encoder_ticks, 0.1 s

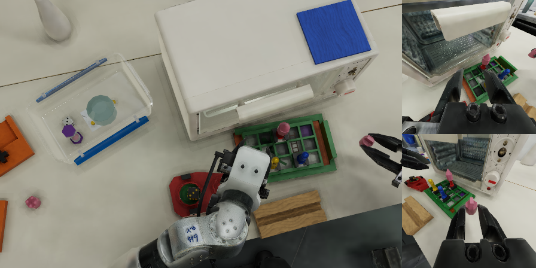R joints 1 -64 -11 25 51 -4 64, 258 -305 75, 71 59 -38, 63 -77 -1, 18. L joints -50 7 -45 -19 -60 51 59, 288 -108 96, 75 -49 -44, -54 -84 2, 33. Camera 142 16 819, 25 -5 -97, -21 -98 0
2061,1324,1928,2331,2632,2000,2779,18,1482,2129,1535,1832,1368,2627,2715,33

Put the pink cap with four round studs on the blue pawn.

2061,1324,1928,2331,2632,2000,2779,0,1528,2205,1617,1724,1247,2704,2765,34
